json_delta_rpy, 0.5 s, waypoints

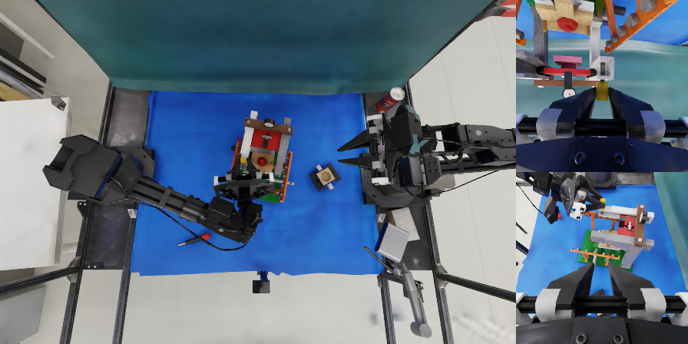R 4 -198 300, 1 81 -58, 100 0 2, 20. L 4 45 207, 86 7 -50, -8 100 0, 16. Camera -147 15 801, 21 -2 -98, 2 -100 2

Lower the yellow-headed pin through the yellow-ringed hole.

{"right": {"position": {"x": -0.3, "y": 0.4, "z": -0.5}, "rotation": {"roll": 0.0, "pitch": -0.1, "yaw": 0.0}, "grip": 0.32}, "left": {"position": {"x": 0.3, "y": 1.0, "z": -2.5}, "rotation": {"roll": -0.1, "pitch": -0.3, "yaw": -0.1}, "grip": 0.00}}
